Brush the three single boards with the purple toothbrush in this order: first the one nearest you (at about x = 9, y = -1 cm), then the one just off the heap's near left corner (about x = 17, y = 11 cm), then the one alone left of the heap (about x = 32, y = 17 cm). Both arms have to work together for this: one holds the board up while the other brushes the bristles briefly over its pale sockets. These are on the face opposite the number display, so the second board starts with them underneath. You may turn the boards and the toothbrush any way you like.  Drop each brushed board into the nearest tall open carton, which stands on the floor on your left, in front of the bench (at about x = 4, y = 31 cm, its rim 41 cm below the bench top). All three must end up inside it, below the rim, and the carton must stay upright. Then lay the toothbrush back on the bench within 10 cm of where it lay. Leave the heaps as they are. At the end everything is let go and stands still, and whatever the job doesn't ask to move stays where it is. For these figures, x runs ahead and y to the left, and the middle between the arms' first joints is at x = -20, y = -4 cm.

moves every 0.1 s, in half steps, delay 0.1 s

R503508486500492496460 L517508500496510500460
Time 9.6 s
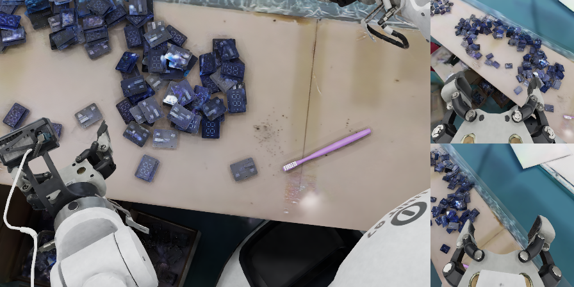C579 R541699361443558558572500570121e627694271 L443696288459557571588503548120e480678168

R505516472498484493460 L532518500492522503460
R512526453498476488460 L555532498487536506460
R515532441497470486460 L570540498483544504460
R519540430496466483460 L579544497481550505468
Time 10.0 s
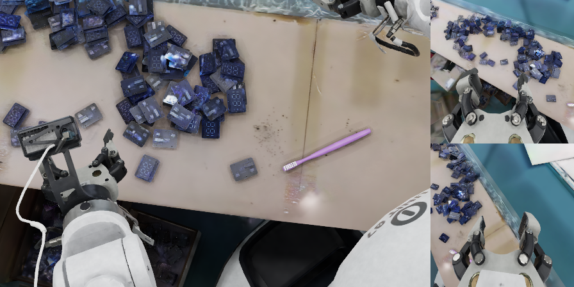C579 R541703354439562550561497579070e632692270 L451700288471561574595508530071e478676166

R521542426497462481465 L579546497480552507482
R522546423497460480481 L581546497480552507495
R522546423497460480493 L581546497480554507500
R522546418495458479500 L580546499480554507500
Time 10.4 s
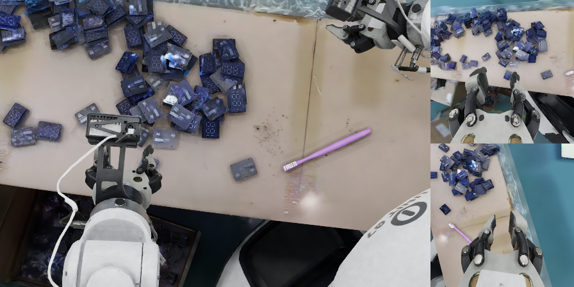C579 R545711338436571531536492593028e642688270 L468709287496571571599514491047e472672166

R518546417495458479500 L578546499480552507500
R517546419495458479500 L580544499481552505500
R518546417495458481500 L582544500483554506500
R519548419495458481500 L581544502483554506500
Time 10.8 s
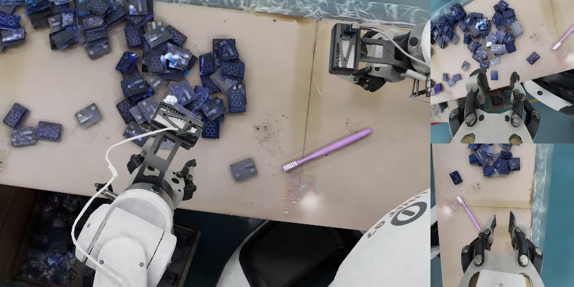C579 R549720322441580510506492600028e650683272 L484719286518580557587514452047e468672174

R520554417495460481500 L582546500480554507500
R518556423497462481500 L581552502480554507500
R517558429497464481500e511484537 L583558503483554506500
R514556443497470486500e508486540 L575564502483548506500
